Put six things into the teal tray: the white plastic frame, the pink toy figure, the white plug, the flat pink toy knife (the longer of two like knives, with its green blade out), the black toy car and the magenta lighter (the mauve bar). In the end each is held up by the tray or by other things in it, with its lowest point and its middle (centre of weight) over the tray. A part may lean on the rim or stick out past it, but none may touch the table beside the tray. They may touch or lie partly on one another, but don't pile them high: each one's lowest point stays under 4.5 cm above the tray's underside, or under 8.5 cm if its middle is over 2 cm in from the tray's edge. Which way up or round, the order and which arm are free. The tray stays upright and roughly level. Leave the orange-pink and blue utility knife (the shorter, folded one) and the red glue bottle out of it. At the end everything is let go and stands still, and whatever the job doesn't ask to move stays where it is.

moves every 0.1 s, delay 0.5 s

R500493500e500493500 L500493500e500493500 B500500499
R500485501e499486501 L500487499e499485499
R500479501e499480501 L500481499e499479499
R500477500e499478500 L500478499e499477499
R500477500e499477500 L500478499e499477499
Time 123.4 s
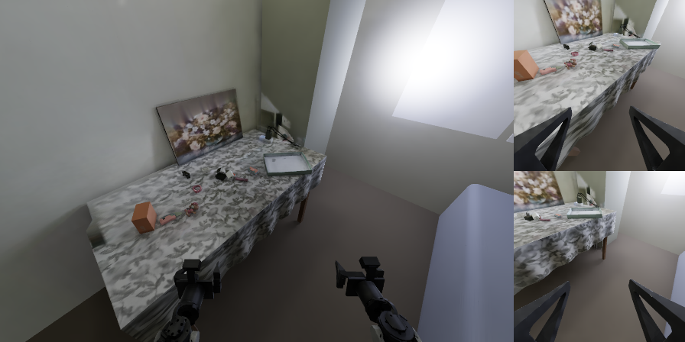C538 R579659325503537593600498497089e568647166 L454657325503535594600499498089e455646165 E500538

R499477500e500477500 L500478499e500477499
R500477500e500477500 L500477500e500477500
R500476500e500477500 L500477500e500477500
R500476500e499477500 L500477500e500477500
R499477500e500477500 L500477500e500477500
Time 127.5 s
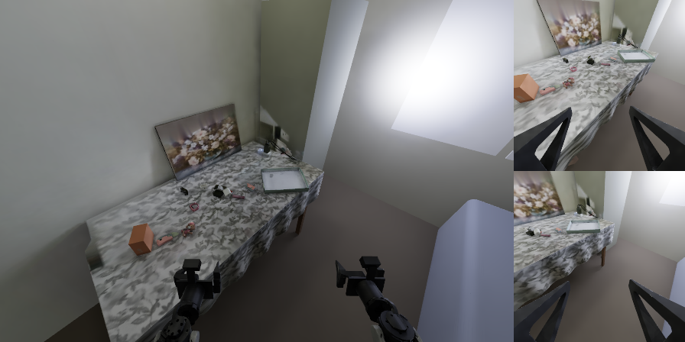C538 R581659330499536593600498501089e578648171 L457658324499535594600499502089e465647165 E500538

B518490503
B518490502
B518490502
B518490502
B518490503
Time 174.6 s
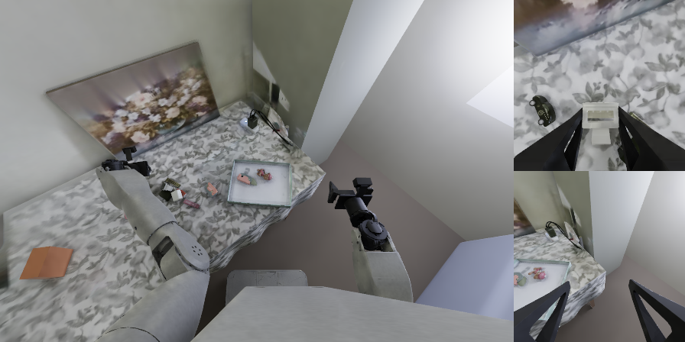C560 R579651327501536593600498499089e572641168 L368684358491586550598500518048e455638260 E500560

L566502493500523501490
L566501495500523501490e498508471
L569502495499524500490e492508471
L568503493499524500490
L557502493499522502490
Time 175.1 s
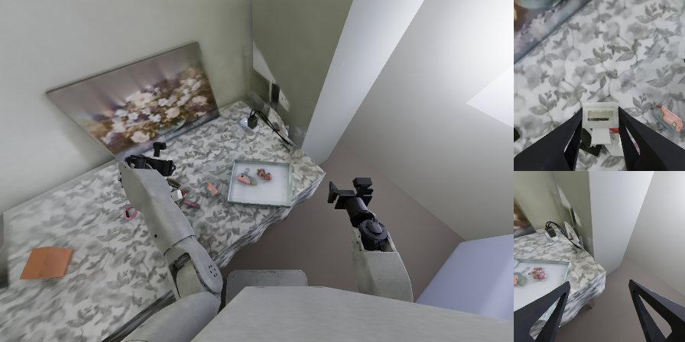C560 R579651327501536593600498499089e572641168 L402680358510586549598499482048e465643248 E500560

L559500495500522502490e484503486
L565499496500524501490e478502489
L564500495500524501490
L556501496499522502490
L562500498499523501490e488497509
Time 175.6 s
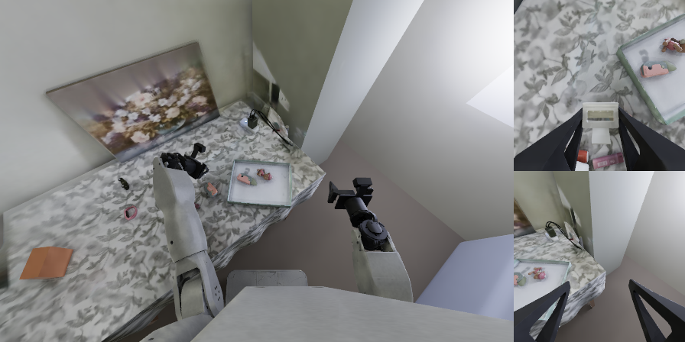C560 R579651327501536593600498499089e572641168 L439681357530586541582498443048e467647237 E500560

L567499498500524500490e486496514
L562496501501524500490
L556498502501523502490
L563496503500523501490e500490529
L567496502500523500490e500488533
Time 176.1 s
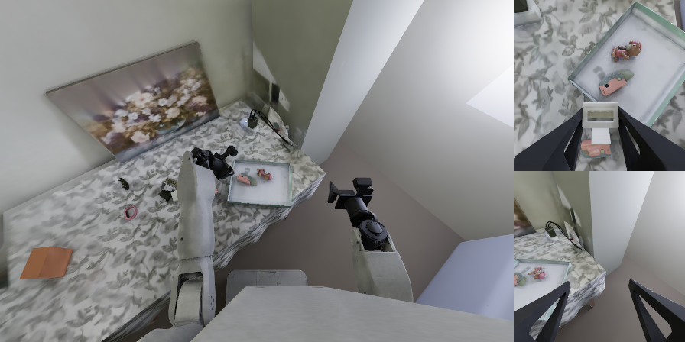C560 R579651327501536593600498499089e572641168 L472681355543586527554499416048e464647235 E500560

L565500501500522500490
L560505503501520501490
L547520503500513501490
L538531502500508500490e509490519
L520537501500504500490e500493512
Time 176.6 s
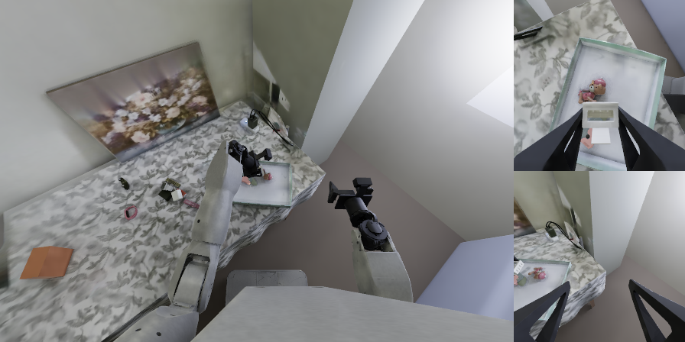C560 R579651327501536593600498499089e572641168 L507681354550586507514500401048e463645244 E500560

L502538498
L487531503
L491523501
L495514500
L498504499e495498502
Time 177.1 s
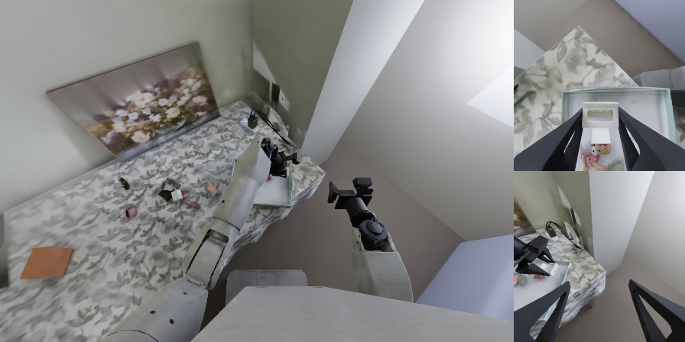C560 R579651327501536593600498499089e572641168 L535689355551586495488501401048e470640256 E500560

Le494499502
hold
L496499503
L496499503
L497499502
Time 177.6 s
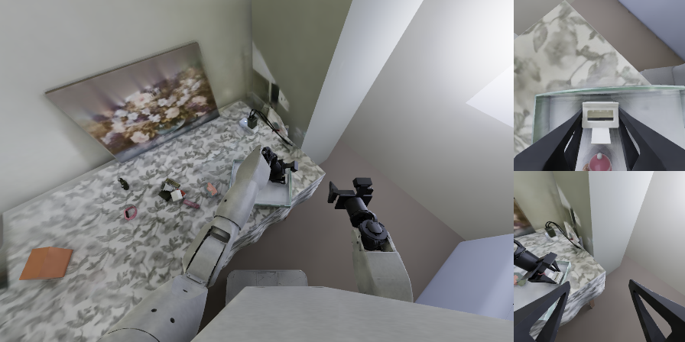C560 R579651327501536593600498499089e572641168 L533702354550586493488499401048e470639257 E500560

L498499500
hold
hold
hold
hold
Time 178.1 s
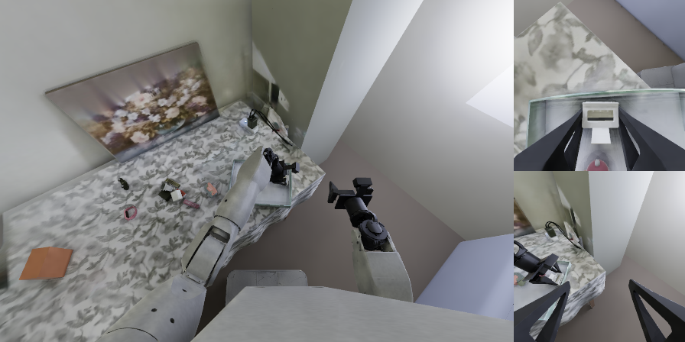C560 R579651327501536593600498499089e572641168 L534702353550586492487499401048e469639257 E500560

L500499500500500500520
L500499500500500500520
L500499500500500500518
hold
hold
hold
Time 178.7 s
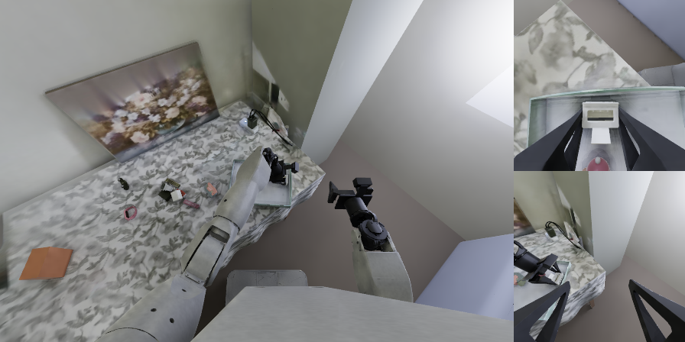C560 R579651327501536593600498499089e572641168 L534702354550586493487499401048e469639257 E500560

hold
L500487500
L500474500
L493458500
L486450500
L461461500501502502500e460498502
L439475500501503504500e445496503
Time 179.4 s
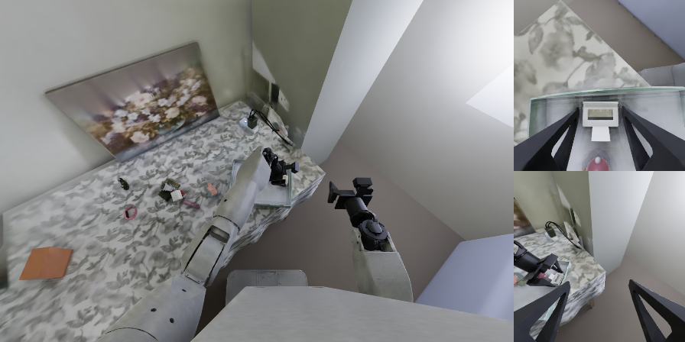C560 R579651327501536593600498499089e572641168 L534701354550586493487499401066e468639257 E500560

L419491500500505507500e436494501
L412498500501506508500
L415500500502506507500
L422500498502506506500e441486497
L428499497501506506500e441482498
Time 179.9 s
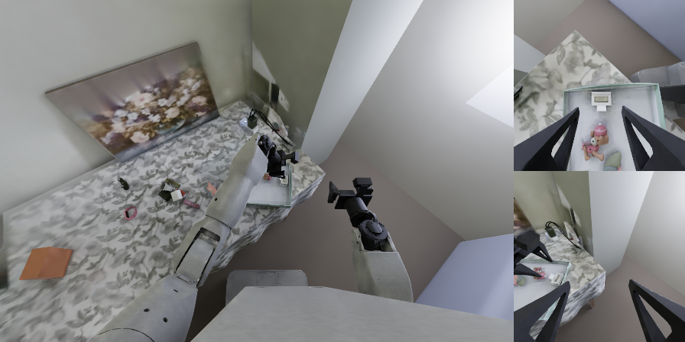C560 R579651327501536593600498499089e572641168 L528681354550586494484502401066e460639257 E500560

L423501496501507507500e441479497
L416499499502507507500e442477495
L414499499502507507500e444475494
L415496501503506507500
L419496500503506507500
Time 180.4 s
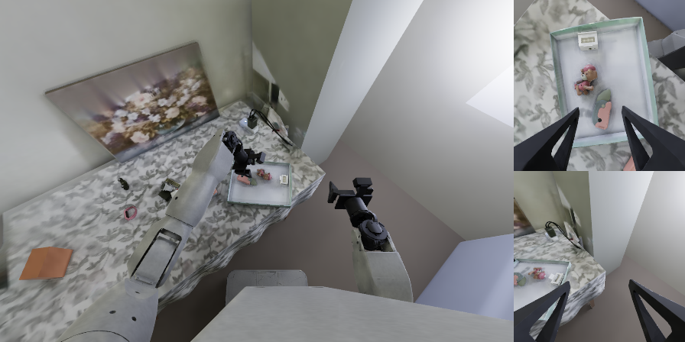C560 R579651327501536593600498499089e572641168 L491681354540591491476501403066e434636256 E500560

L425498498502506506500
L428499497502506506500e458471493
L428500497502506506500e458468494
L422500495502507507500e460468492
L415497498503505507500
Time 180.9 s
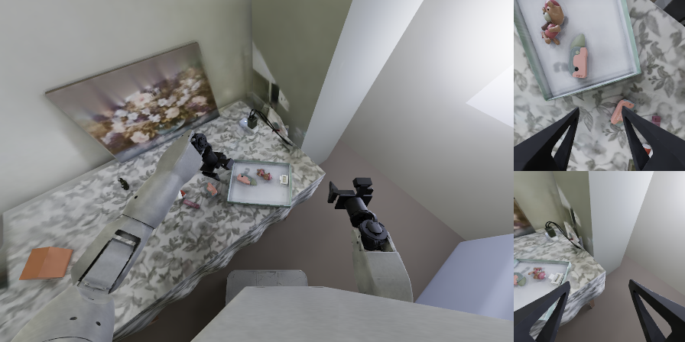C560 R579651327501536593600498499089e572641168 L454682351528595489463500407066e410627253 E500560

L419494501503505506500
L426496500503506505500
L427497499503506505500
L428498498503506505500
L427498497503506506500
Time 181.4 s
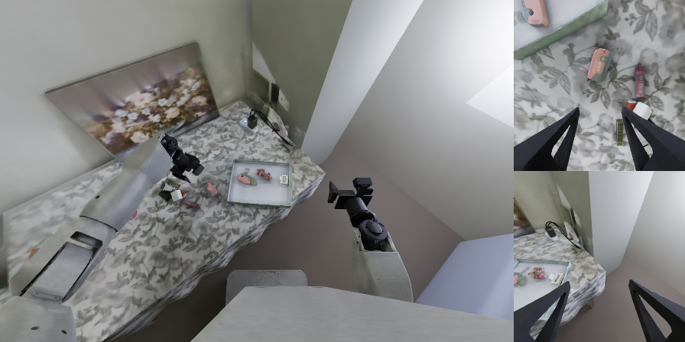C560 R579651327501536593600498499089e572641168 L422684348519598489452500412066e393616249 E500560

L427497497503505506496
L425497497503505505500
L426497498503505504500e488479504
L428498498503505504500e490479508
L434499499502503503500
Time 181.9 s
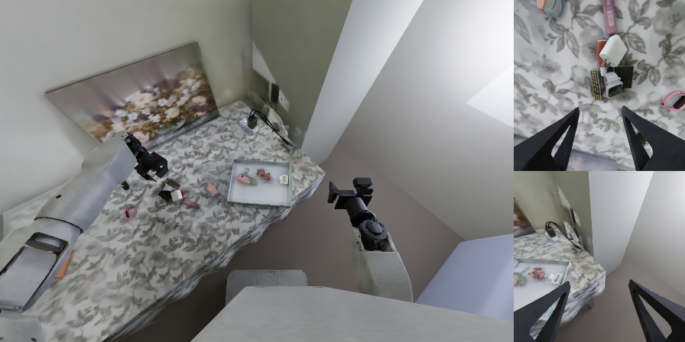C560 R579651327501536593600498499089e572641168 L389682349511599494444501417066e383607246 E500560

L441501500501501502500
L464509502
L476514504e500478525
L483508506e502485520
L485499507e502490513
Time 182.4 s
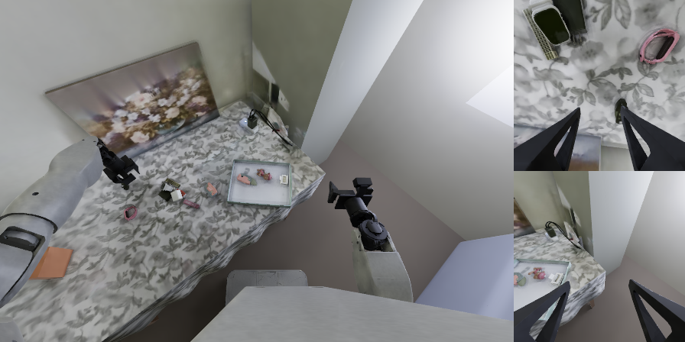C560 R579651327501536593600498499089e572641168 L351685346501600498434500425062e378599247 E500560

L489493507
L499492508
L502496504
L502499501
L502500500
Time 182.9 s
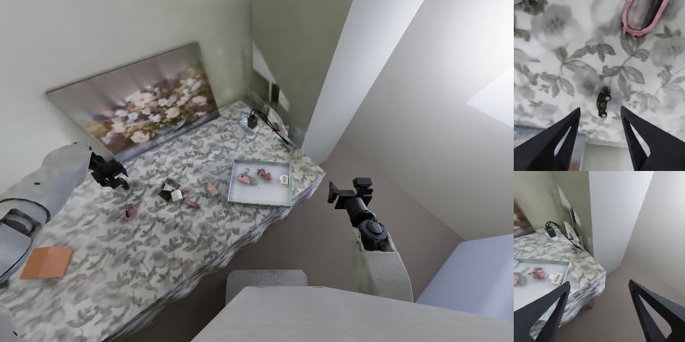C560 R579651327501536593600498499089e572641168 L338690345500600498434499425062e377592254 E500560

L502500501
hold
L497508502500503500500
L493516503500506500500
L490518506501508501500
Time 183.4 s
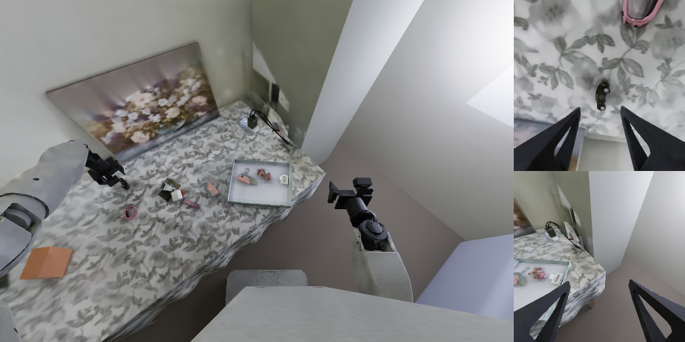C560 R579651327501536593600498499089e572641168 L336688347500600500434500424062e377590257 E500560

L493514514503509500500e517487536
L494513514502509501500e520490537
L495506515502508501500e517492530
L494506513502506501500e517498524
L495503513502504501500e507503515
L498502512
Re501509501 L503504508e501507503
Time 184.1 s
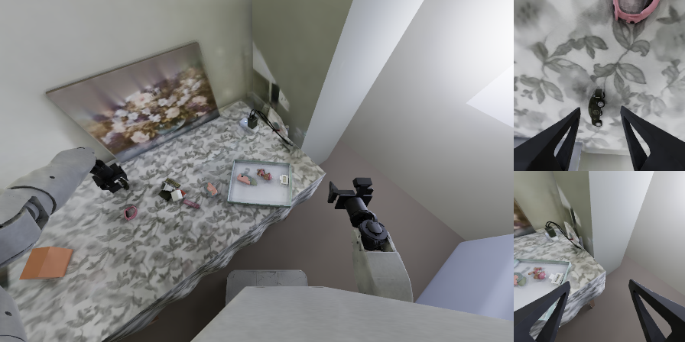C560 R579651327501536593600498499089e572641168 L336697344501600498430499429062e379588262 E500560

L502506504
L500508501
L499509500
L498509500
L499506500499500500460
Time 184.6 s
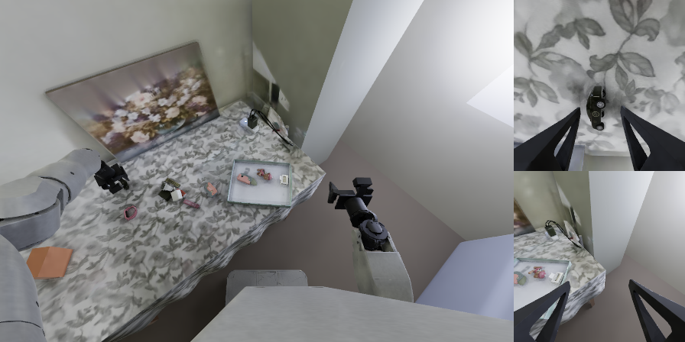C560 R579651327501537593600498499089e572641168 L334700347499600501425500433062e384588269 E500560

L498502500499500500460
L499501500499500500460
L500502500499500499472
L500502501500500499477
R501502501e499499500 L501503502500500499477e503503502
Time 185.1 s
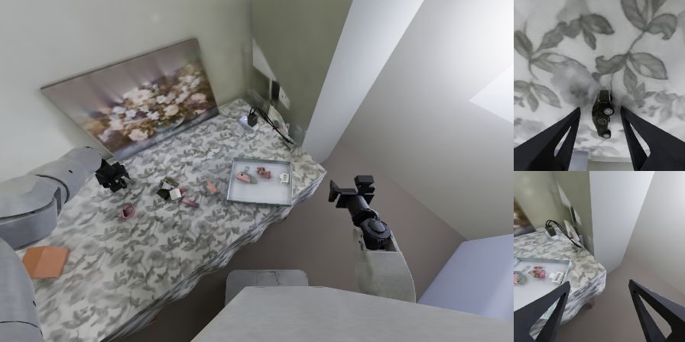C560 R581646327502537593600499498089e574639169 L338697351499600500424500434055e386584272 E500560

R500503500e499493499 L499502500500500500477e506502503
R501502499e499490498 L497501498e507500503
R500499499e500487498 Le508498503
R500497500e500487498 L500499498e507497503
Re499487498 L501498500e508497504
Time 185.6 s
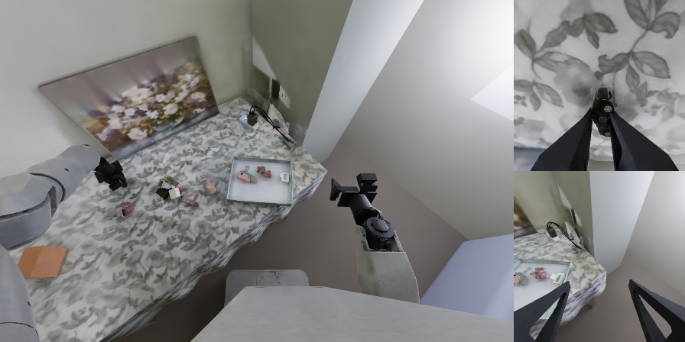C561 R581646323501536593600499499089e574643165 L338698346500600501425500434023e384586266 E500560

Re499487498 L501498501e508498504
Re500487498 Le508498504
Re500488498 Le509499504
Re499488498 Le509499504
Re499488498 Le509499504
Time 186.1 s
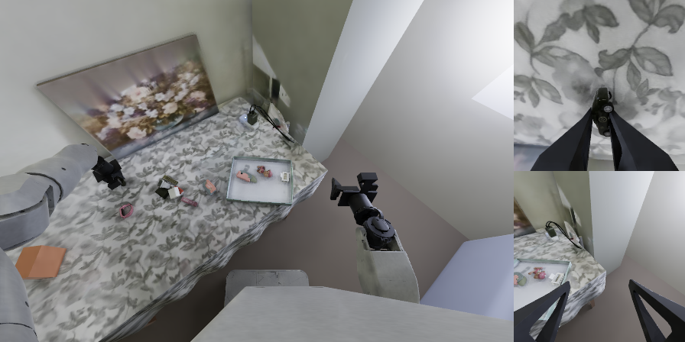C561 R580645324503537593600499498089e571642167 L336696351500600502425501434023e382585269 E500560

L499490500
L499481499
L500469499
L498457502e476479475
L511450504502498500490e472479466
L526452497501497500490
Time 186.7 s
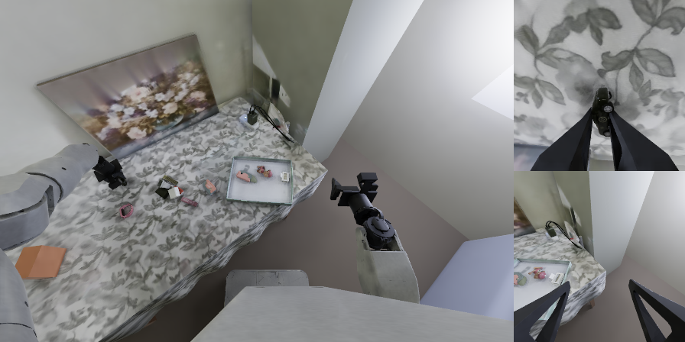C561 R580645324503537593600499498089e571642167 L337697350500600501424501435023e381584268 E500560

L549468490500496499490e475482463
L562483488500496499490
L570495491501496498490
L572503490499497499490
L572500494500497500490
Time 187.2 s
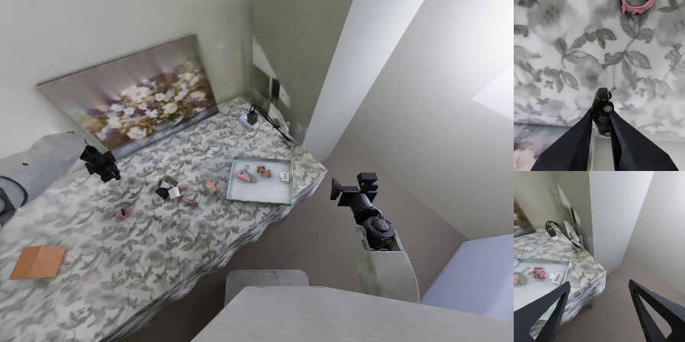C561 R580645324502537593600499498089e571642167 L340680352499600501425500434023e372576260 E500560

L571500495500496499490e501508497
L571501494500496499490e503511500
L573504491500496499490
L573506489499497500490
L577502493500497498490
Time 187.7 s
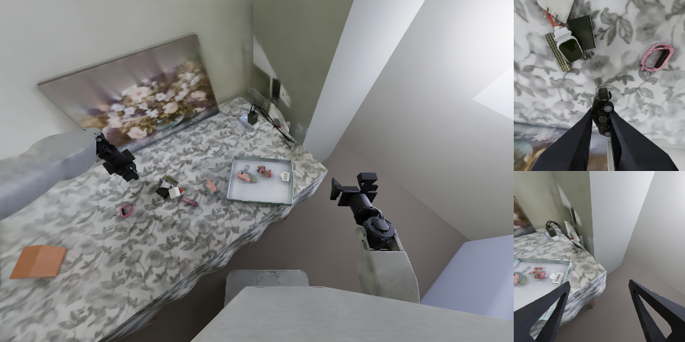C561 R580645324502537593600499498089e571642167 L369673347499600501431500428023e365571249 E500560

L577501495500497498490
L574501494500496499490
L573501494500496500490
L575501494500497499490e520525520
L577501494500497499490e523527521
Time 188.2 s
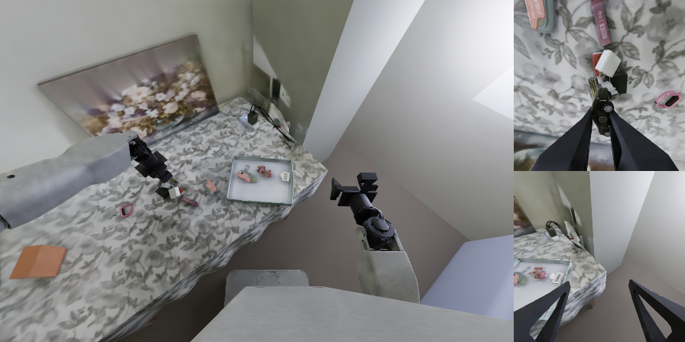C561 R580645324502537593600499498089e571642167 L401673343499600501437500422023e366574250 E500560

L577504491499497499490
L575505489498497499490
L576500494500497498490
L574505494501497499490
L573510494500497499490
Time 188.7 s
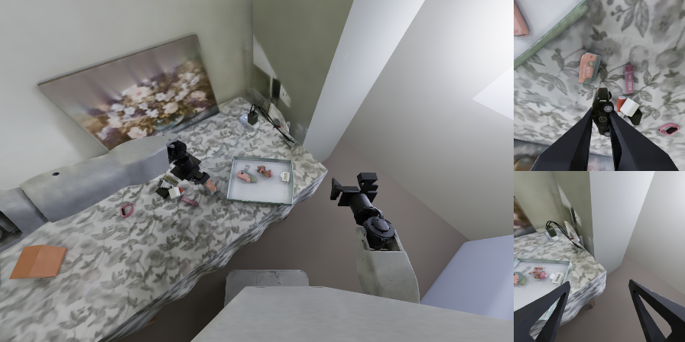C561 R580645324503537593600499498089e571642167 L435673340499600501444501417023e374582259 E500560

L558524495e537532516
L543536495e533533508
L519545493
L505542495
L500529500
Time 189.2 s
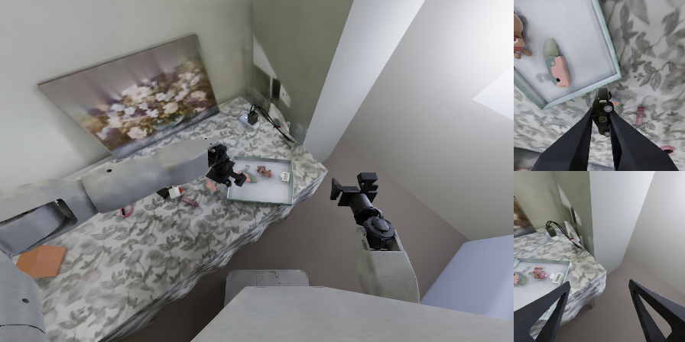C561 R580645324503537593600499498089e571642167 L469674337499600501451501413023e387592270 E500560

L501520501
L502510501
L505502503
L506500501
L504499501
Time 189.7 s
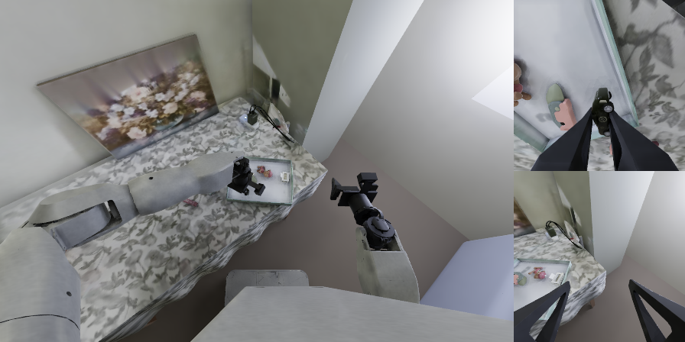C561 R580645324503537593600499498089e571642167 L483691333500600499451499413023e399604274 E500560

L502499501
L502499501
L501500501
hold
hold
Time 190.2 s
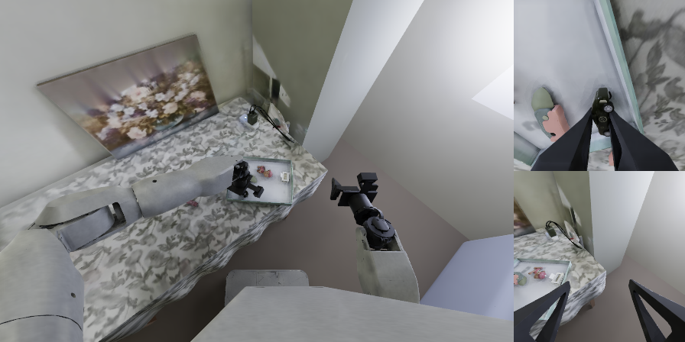C561 R580645324503537593600499498089e571642167 L482695333499600499451499413023e400606273 E500560

L501499500500499500520
L500500500500499500520
L500500500500500500518
hold
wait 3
L500488500
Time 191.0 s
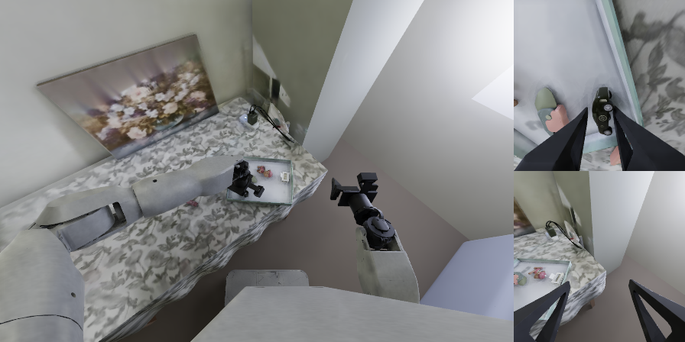C561 R580645324503537593600499498089e571642167 L483695334500600499451499413040e400606273 E500560

L500475500
L493461500501501500500
L486450504503502500500
L463460504504505499500
L463479502503505499500
L453489497502506499500
L464495495501505500500
L457497493502507499505
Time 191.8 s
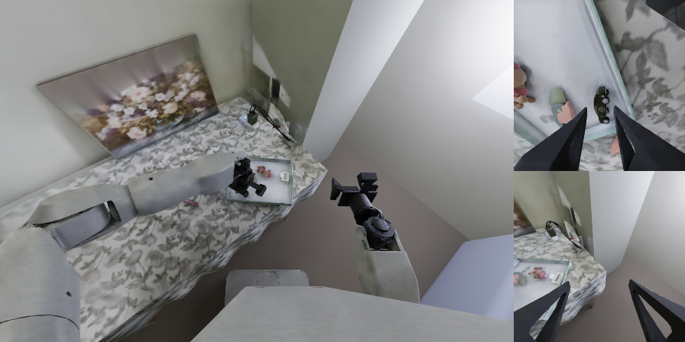C561 R580645324503537593600499498089e571642167 L484686333501600500449500414041e398603273 E500560

L467500496502505499505
L456501495503507498500e475488471
L465501496502505499500
L452504491501507499505
L465502495501505499505
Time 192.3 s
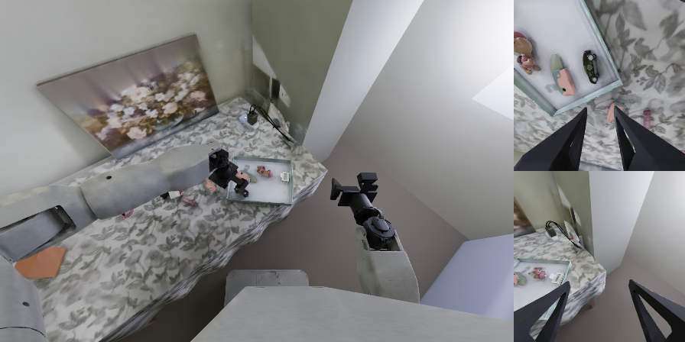C561 R580645324503537593600499498089e571642167 L468674335504600505441507420042e384593266 E500560

L453500495502507498500
L440500495503510497500
L425500493504512497500
L415502492503510499507
L419503491503510498507
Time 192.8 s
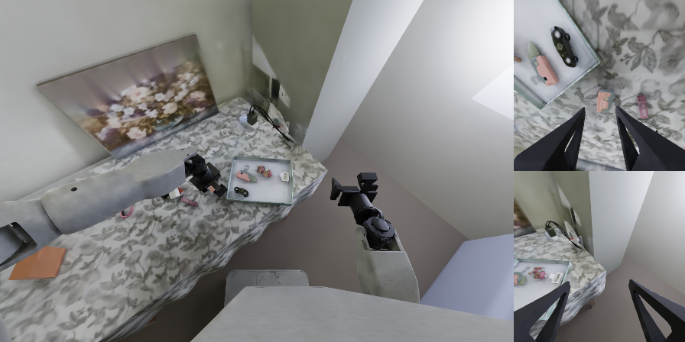C561 R580645324503537593600499498089e571642167 L451675333508599508432512428049e374587255 E500560

L433506492502508498507
L441509492501506499500
L465516495500503499500
L482521497
L497515498
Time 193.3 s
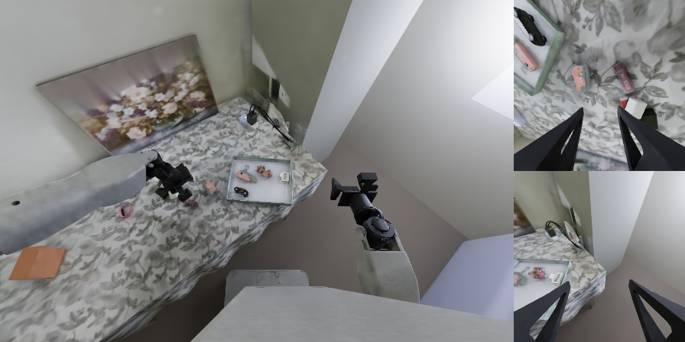C561 R580645324503537593600499498089e571642167 L424674332518597513420522444054e364576241 E500560

L503508498
L503501499e501505499
hold
L499503496
L500506493
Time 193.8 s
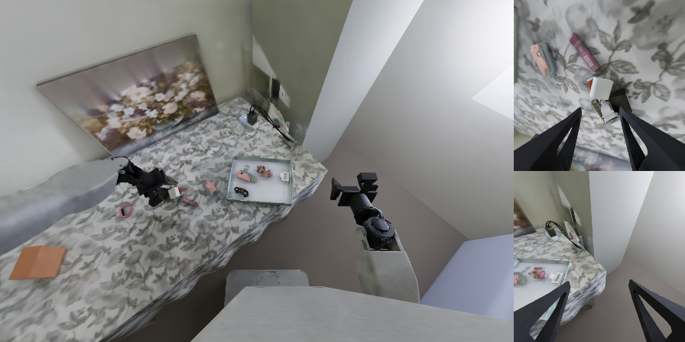C561 R580645324503537593600499498089e571642167 L402680331520597514417524450059e360572234 E500560

hold
L500498502
L500498503
hold
hold
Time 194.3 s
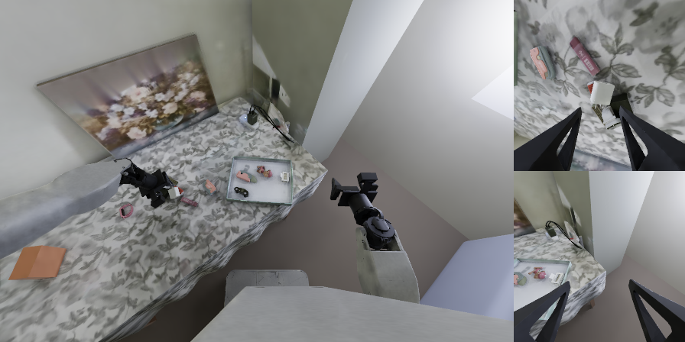C561 R580645324503537593600499498089e571642167 L403682330521597513417525450059e361574234 E500560

hold
hold
hold
hold
L500509500500505500500
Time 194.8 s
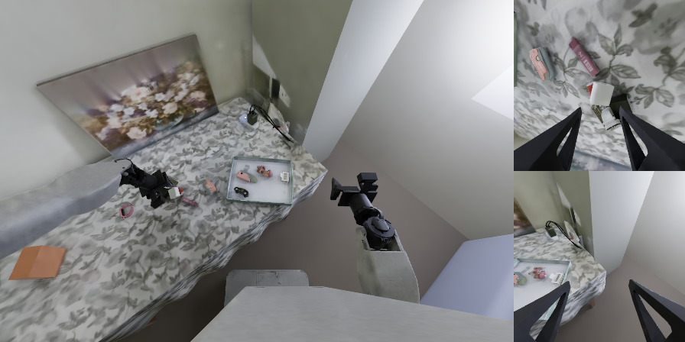C561 R580645324503537593600499498089e571642167 L403681330521597514417525450059e361574234 E500560

L500517500500509500500
L504521501499510500500
L506519501499509500500
L506516501500507499500
L504509502500504499500
L501507501
L500507501
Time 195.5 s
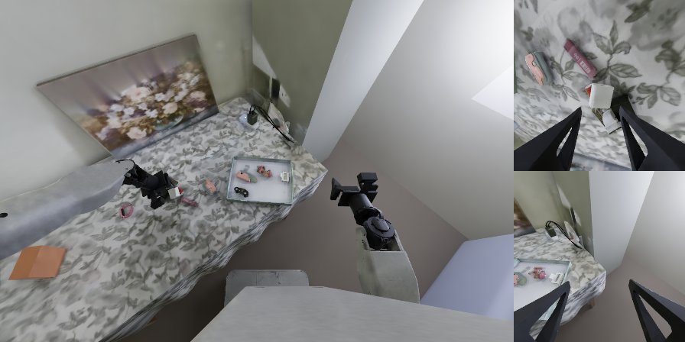C561 R580645324503537593600499498089e571642167 L403684331521597512413524458059e362575236 E500560

L502508501
L503508500
L503508500
L502508501
L501505501
